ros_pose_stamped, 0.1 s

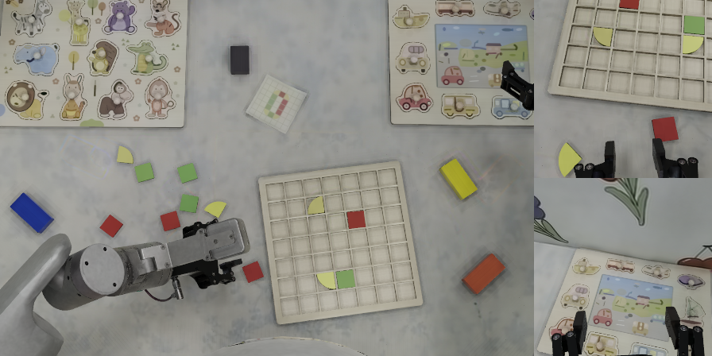R 463 -322 202, 80 23 -55, 27 -96 -1, 71. L 221 80 57, 21 -59 -78, -94 -33 0, 33. Camera 146 19 1019, 19 1 -98, 4 -100 0
right_pose: {position: {x: 0.4629, y: -0.3215, z: 0.2018}, orientation: {x: -0.871, y: -0.121, z: -0.471, w: 0.069}}
right_gripper: {position: 0.0706}
left_pose: {position: {x: 0.2213, y: 0.0795, z: 0.0575}, orientation: {x: 0.770, y: -0.544, z: 0.274, w: 0.191}}
left_gripper: {position: 0.0334}

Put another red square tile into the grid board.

left_pose: {position: {x: 0.2303, y: 0.1423, z: 0.0556}, orientation: {x: 0.827, y: -0.463, z: 0.279, w: 0.156}}
left_gripper: {position: 0.0326}
